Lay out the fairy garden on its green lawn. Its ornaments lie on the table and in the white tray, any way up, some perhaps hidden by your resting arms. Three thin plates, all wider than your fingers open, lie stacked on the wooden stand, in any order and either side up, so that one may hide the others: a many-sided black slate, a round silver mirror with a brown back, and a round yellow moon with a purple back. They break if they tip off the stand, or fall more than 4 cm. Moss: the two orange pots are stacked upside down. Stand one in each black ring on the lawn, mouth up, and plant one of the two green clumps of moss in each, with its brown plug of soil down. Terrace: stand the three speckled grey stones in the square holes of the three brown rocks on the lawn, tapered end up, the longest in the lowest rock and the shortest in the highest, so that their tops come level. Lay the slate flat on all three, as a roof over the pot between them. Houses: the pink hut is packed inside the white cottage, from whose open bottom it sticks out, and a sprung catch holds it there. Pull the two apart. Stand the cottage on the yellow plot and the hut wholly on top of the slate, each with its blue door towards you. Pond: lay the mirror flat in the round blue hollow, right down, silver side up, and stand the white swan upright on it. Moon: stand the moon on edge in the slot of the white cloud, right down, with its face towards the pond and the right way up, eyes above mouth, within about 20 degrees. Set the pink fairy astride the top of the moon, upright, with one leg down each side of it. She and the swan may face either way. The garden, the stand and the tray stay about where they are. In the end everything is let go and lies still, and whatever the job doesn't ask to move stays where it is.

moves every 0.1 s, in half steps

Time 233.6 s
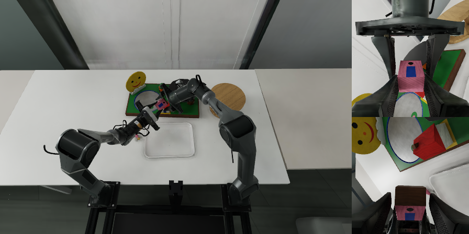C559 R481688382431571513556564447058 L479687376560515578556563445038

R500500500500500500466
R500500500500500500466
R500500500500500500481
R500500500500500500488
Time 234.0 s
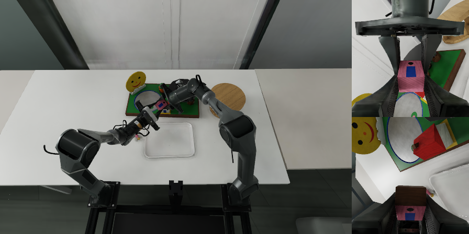C559 R481688382431571513556564447038 L479687376560515578556563445038

R500500500500500500488
R500500500500500500488
L500500498500500500514
L498500498500500500514
L491498491500500500510
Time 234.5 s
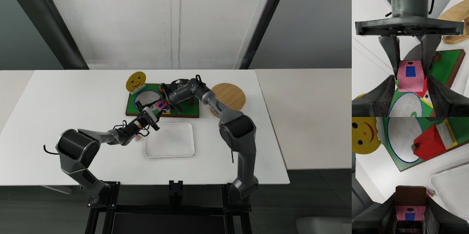C559 R481688382431571513556564447038 L479687376560515578556562445050

L484496481
L473492464
L462488451
R505500506506500499490 L464488455
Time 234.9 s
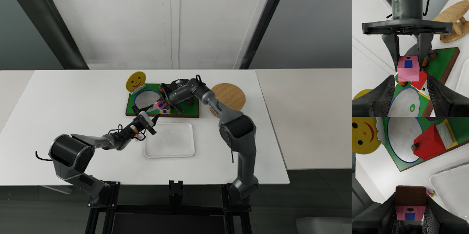C559 R481688382431571514556564447038 L475686369561516578555563445050

R509500511512502499490 L471490464
R516502523524504500490 L482492481
R523502528534504499490 L489494493
R529496536544506496490 L496494500
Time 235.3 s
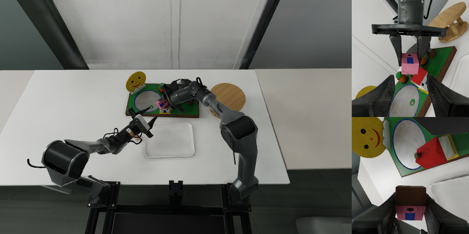C559 R483690385432569523556570456038 L472685366561515578555563445050

R534494541548506494490 L496496500
R536494543549508490490 L496496500
R536494543549508486490 L496496500
R536494541547508482490
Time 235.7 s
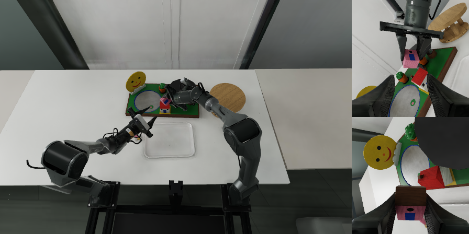C559 R487690391436565541558576471038 L472685366561515578555563445050

R534494539546506480490
R531494535544506476490
R531494535544506474490
R531494533542508472490
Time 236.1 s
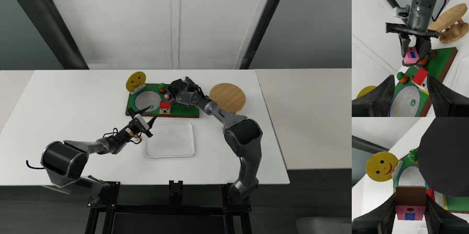C559 R493690398447559560568572490038 L472684366561515578556563445050

R531494533541508468490
R531494533539508466490
R531494533537508465490
R531500533535508461490
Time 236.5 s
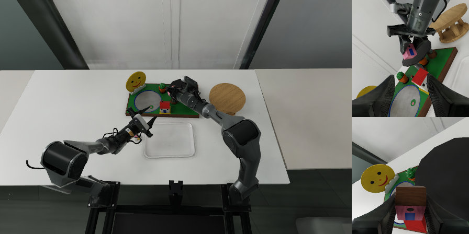C559 R497689404459552575579561502038 L472685366561515578556563445050

R533504533532510457490
R535508533528512457490
R533506533526512458490
R531500533526512458490
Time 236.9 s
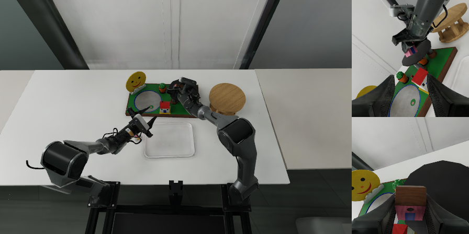C559 R502691409475547584592540505038 L472685366561515578556562445050

R529496534526512458490
R529494534524514458490
R529494534522516458490
R527500530519516460490
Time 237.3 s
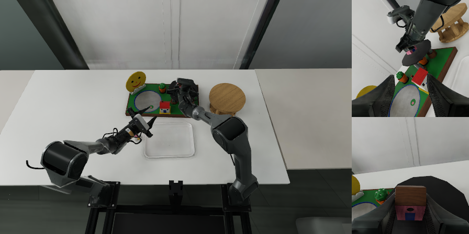C559 R506691414489541591598520503038 L472685366561515578556562445050

R522506524513514467490
R515506515508508477490
R509508509505504486490
R505508506503502492490
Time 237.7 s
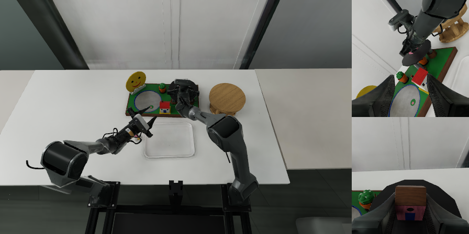C559 R509694417501537593600504498038 L472685366561515578556562445050

R500510504501502494490
R498510504501500494490
R500510504501500492490
R500506502
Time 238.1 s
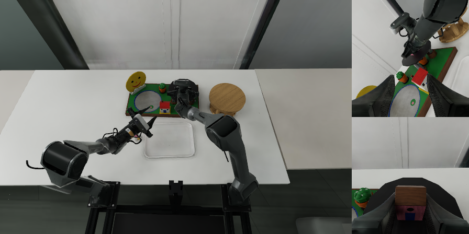C559 R509695418502537593600501497038 L472685366561515578556562445050

R500504502
R500504502
R500504502
R500504500
R500504500
R500504500
hold
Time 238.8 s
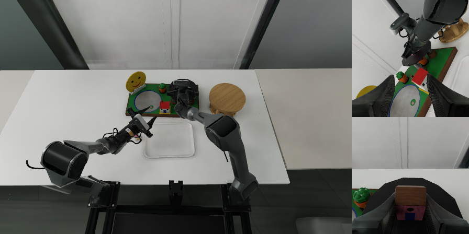C559 R509696418503537593600500497038 L472685366561515578556562445050

hold
hold
hold
hold
hold
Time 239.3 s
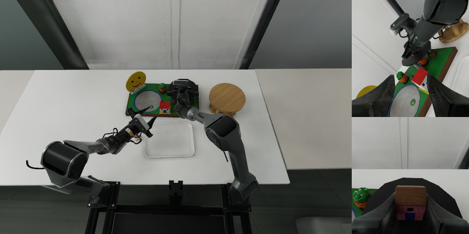C559 R509696418503536593600500497038 L472685366561515578555562445050

R500502500498500500514
R500502500498500500514
R500502500498500500510
hold
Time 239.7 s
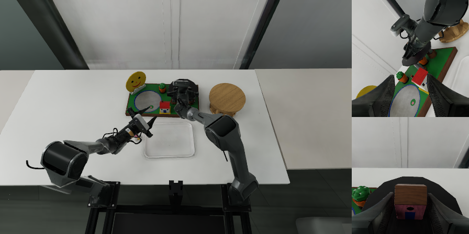C559 R509697418503537593600499497050 L472685366561515578555562445050

R500496500
R500494500
R500494500
R500492498
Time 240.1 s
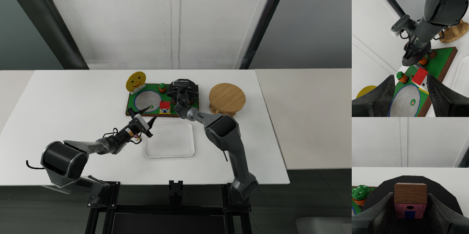C559 R509697418503538592600499497050 L472685366561515578555562445050

R499490494
R500486478
R501480462
R511478445504496496500
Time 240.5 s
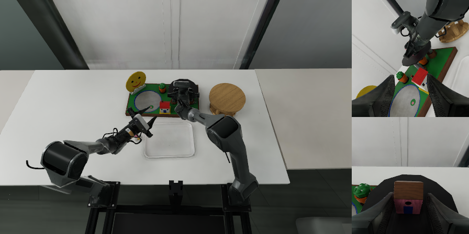C559 R509696415503538592600499497050 L472685366561515578555562445050

R522474434507492489500
R543476436513484483500
R557476443516478479500
R551480459515480483500
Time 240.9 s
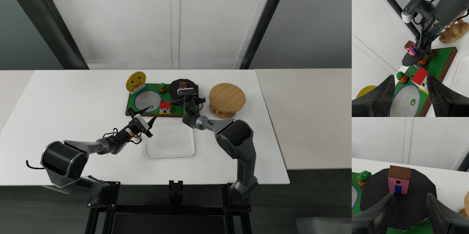C559 R516693403497535593599490507050 L472685366561515578555562445050

R553482461513480485500
R556484457513478485500
R558486457513478485500
R560488455509478487500
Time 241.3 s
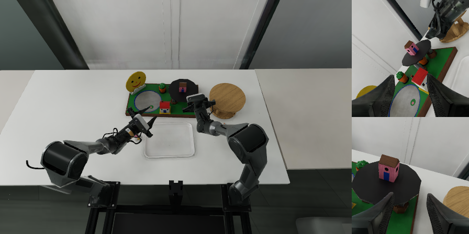C559 R526692396489532594596480518050 L472685366561515578555562445050

R560490451507476489500
R558494451505478492500
R556502449503480494496
R556506447500480496500
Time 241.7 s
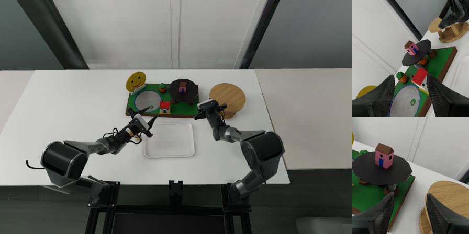C559 R537693387480533592593475528048 L472685366561515578555562445050

R556506447500482498500
R554514447496484498500
R554520447492488499500
R554524447490488499500
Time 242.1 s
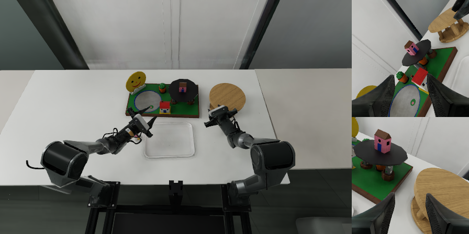C559 R549696379475537589590475535047 L472685366561515578555562445050

R552530447486490501500
R550538447482492504500
R548540448480494504500
R529528461486496503500
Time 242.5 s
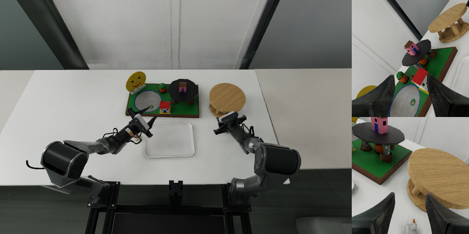C559 R558702371473546585589479540047 L472685366561515578555562445050

R527532462484496505500
R533542461481498508500
R536548457477500510500
R523542464479498510500
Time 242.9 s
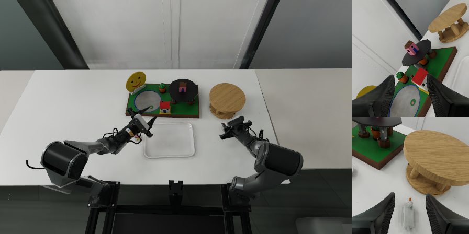C559 R566707366473554580590484541047 L472685366561515578555562445050

R515538469481498510500
R512534473483498512500
R512532477485498511500
R508526481487498509500
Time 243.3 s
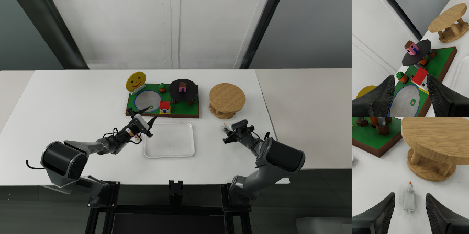C559 R569712362472560575591491541047 L472685366561515578555562445050

R505520486491498509500
R505516490493498507500
R505514492493498507500
R503512492493498507500
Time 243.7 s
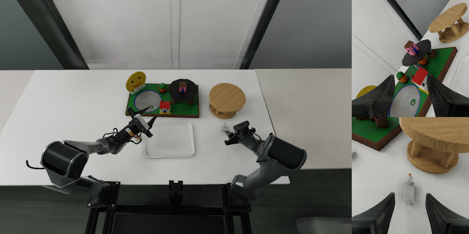C559 R571716359470563572591495542047 L472685366561515578555562445050

R503512492493498507500
R501512492495498506500
R499508494497500506500
R496504496
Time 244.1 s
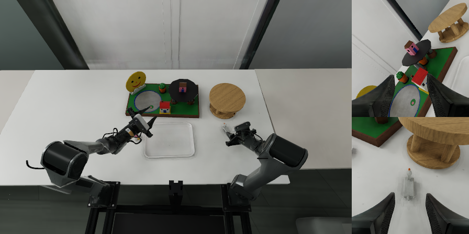C559 R572717358469565570591497542047 L472685366561515578555562445050

R494500499
R494500499
R494500499
R494500499
R494500501
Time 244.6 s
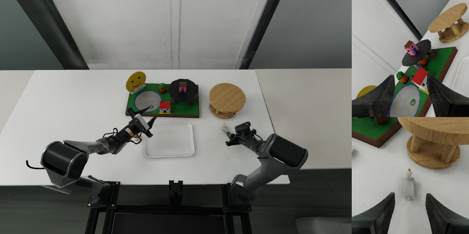C559 R572717358469564570591499542047 L472685366561515578555562445050

R496502500
hold
hold
hold
